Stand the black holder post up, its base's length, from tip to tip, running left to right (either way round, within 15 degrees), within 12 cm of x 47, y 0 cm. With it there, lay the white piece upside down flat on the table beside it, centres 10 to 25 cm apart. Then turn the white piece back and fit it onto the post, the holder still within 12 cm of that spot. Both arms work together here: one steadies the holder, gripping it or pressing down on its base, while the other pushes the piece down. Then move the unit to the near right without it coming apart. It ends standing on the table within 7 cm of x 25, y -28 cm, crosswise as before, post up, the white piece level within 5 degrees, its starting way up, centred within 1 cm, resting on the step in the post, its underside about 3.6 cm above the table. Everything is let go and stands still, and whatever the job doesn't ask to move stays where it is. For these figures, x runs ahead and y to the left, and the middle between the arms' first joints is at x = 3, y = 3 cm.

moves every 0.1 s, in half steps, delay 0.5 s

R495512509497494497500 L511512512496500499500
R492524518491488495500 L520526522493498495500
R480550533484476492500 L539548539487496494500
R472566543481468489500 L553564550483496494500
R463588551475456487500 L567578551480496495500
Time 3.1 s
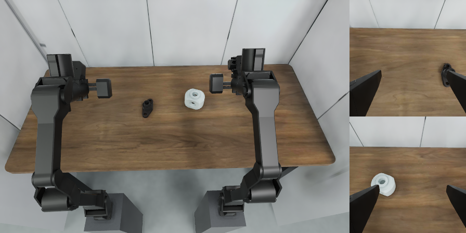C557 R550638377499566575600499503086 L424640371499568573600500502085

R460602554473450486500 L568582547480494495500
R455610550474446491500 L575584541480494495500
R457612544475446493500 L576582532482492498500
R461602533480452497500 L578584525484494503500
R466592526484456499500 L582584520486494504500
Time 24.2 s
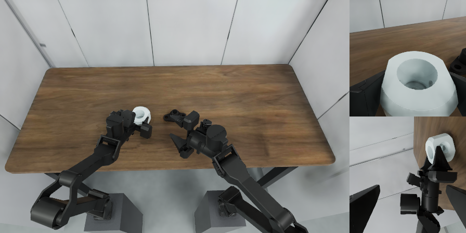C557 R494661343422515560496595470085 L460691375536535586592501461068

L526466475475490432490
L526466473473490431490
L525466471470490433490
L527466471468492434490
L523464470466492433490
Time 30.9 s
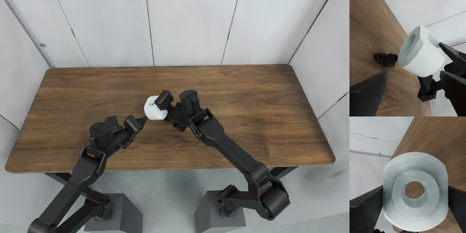C557 R484665368436548560556582493068 L471669353561525575552416486057

R535522523502460439490 L512552521543518553500
R536520517499456442490 L509546516539516547489
R538520513496454446490 L509540511534514541500
R536518506494458456490 L520540522522510529478
R531516502493462464490 L531544534513506517487
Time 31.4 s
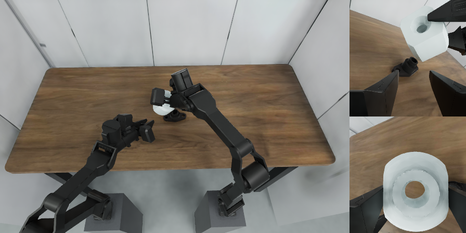C557 R490670378455574550589540522068 L475681361562527573577460449043

R523512502493474477490 L533538539506502506478
R517506500493480483490 L530530536502500501495
R507504498497490490490 L516516520
L506506506
hold
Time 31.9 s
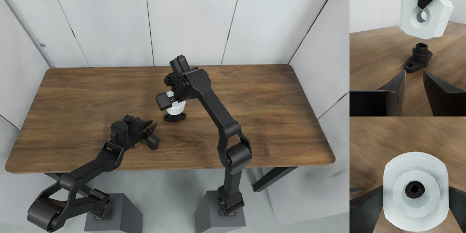C557 R499674380473591533584505555068 L479693366563528573576498435005

hold
hold
hold
hold
R500506500497500503490 L507502511
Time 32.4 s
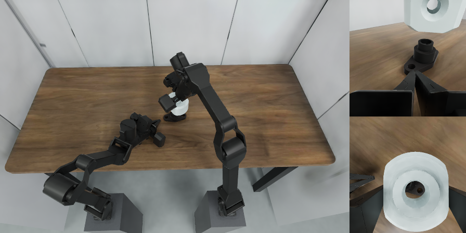C557 R501675380477593529578500562068 L483697370563528573576500435000

R498510499495500507490 L514504520
R496516499494500511490 L524504534500502500500
R494520498491500514490 L531506545500504500500
R494518498492500512490 L527512539
R496514499494500511490 L518518527
R498508499 L509520511
L503520503
L500512500
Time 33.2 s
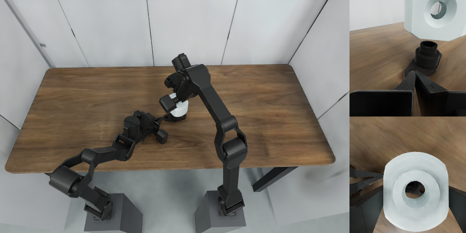C557 R500678380472593525578507562068 L487698377563528572575499434000

L501510498
L501508498
L499510497
L499508497
L499508497
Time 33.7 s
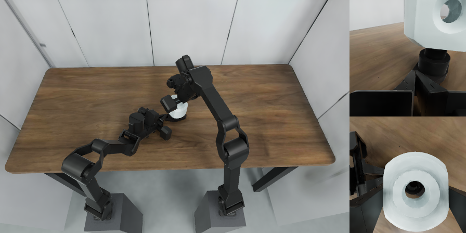C557 R500679380467592523578513561068 L489700380564526572575500433000

L498508499
L498508499
L499508497
R499508502 L499508497
R499516502 L499508497
R496516499 L499510497
R495512496 L499508497
R493506495 L501508498
R492506493501500498490 L499508497
R495506496505500491490 L499510497
R495508496508500488490 L498508499
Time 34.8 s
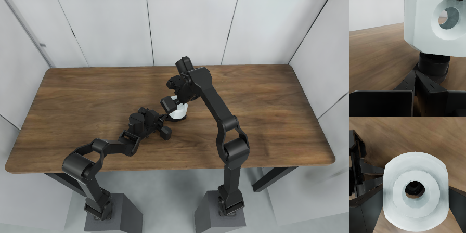C557 R500681380467592523578513561068 L489700380564526572575500433000

R497508497506500487490 L498508499
R498508499505500491490 L498508499
R499514502 L499510497
R502520501 L499508497
R500512500 L499510497
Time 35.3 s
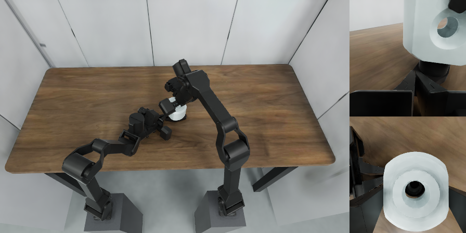C557 R499683379472592526578507562068 L489700380564526572575500433000

R500506500 L498508499
R500506500 L501506498
R500506500 L499506497
R500506500 L499506497
R500506500 L498508499
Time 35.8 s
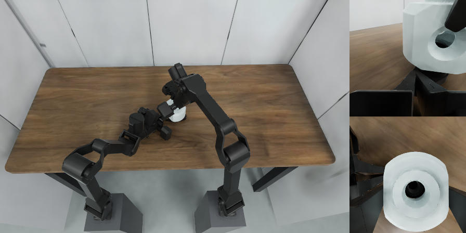C557 R498685379475592529578502562068 L489700380564526572575500433000

L501506498
L499506497
L499498497
L501492498
R500496500 L498490495
R500488500 L494492492
R513490494 L483488481
R525494490 L474486472
R543498479 L463484472502498501515
R556500473 L455484478502496501515
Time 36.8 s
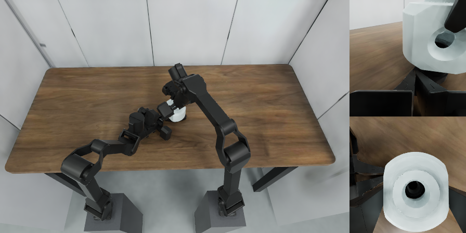C557 R498685379475592529578502562068 L489700380564528572575499433000

R573500466 L456482491500494500532
R583500461 L462484500500492500516
R589498457 L465484503502492501528
R589498457501500498490 L465486503503492499516
R591500457 L465486505501492498528
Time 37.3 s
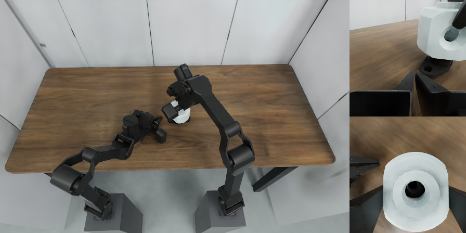C557 R506684375475593528579503562068 L482697374563528573576500435018

R591500457 L467486503500492500516
R589500457 L467486503500492500525
R590500455 L469486504502492501513
R589500457 L480490502503496499509
R586500458 L494496500
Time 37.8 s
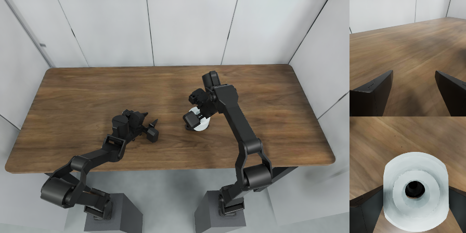C557 R528684365475593528579503561068 L472694375557528577580500440061

R576500463
R569498467 L502496501
R548498477 L502496501
R536498483501498498490 L502496501
R515498493
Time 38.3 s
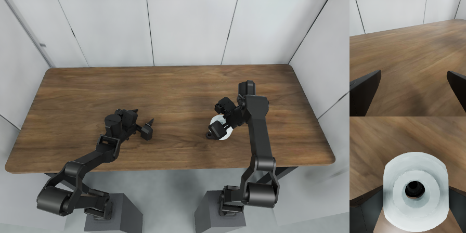C557 R551684354474592528579504561068 L466692375554528580583499444086

R505498498
hold
hold
hold
hold
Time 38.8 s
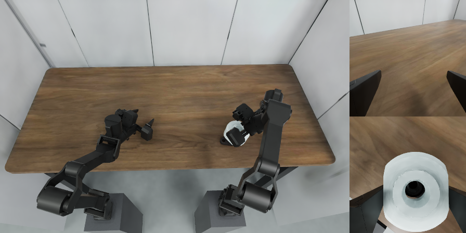C557 R563684348474592528578503562068 L467692375554527580583499444086

hold
R500500500500500500519
R499502502500500500519
R504484495500500500518
R510468489
R499446485505496498500
R486434485510488495500
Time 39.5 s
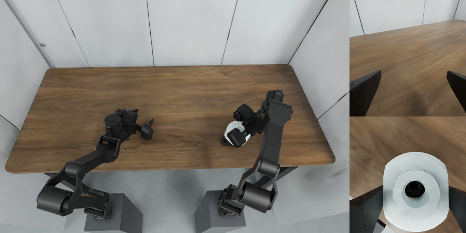C557 R562684348474592528578503562068 L467692375554527580583499444086

R464436488517482493500
R447448488520476492500
R453464490517480493500
R469474491513486494500
R487488495507494498500
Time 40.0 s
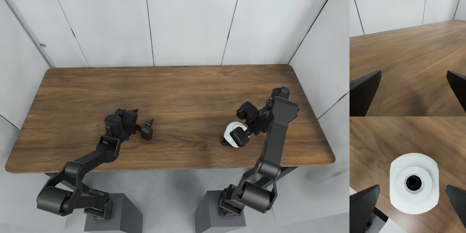C557 R562674346474592531577500564086 L467692375554527580583499444086

R496496499
hold
hold
hold
hold
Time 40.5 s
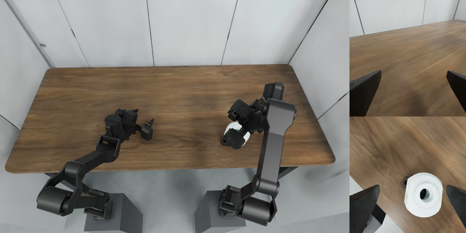C557 R553665344474588539566487574086 L467692375554527580583499444086

hold
hold
hold
hold
hold
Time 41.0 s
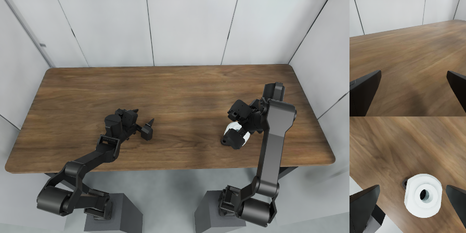C557 R553665344473588539566487574086 L467692375554527580583499444086

hold
hold
hold
hold
hold
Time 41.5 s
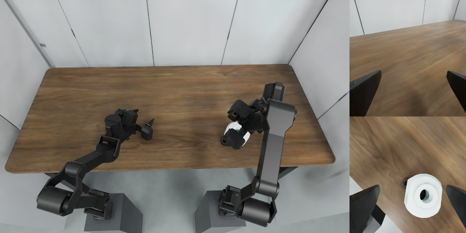C557 R553665344473588539566487574086 L467692375554527580583499444086

done
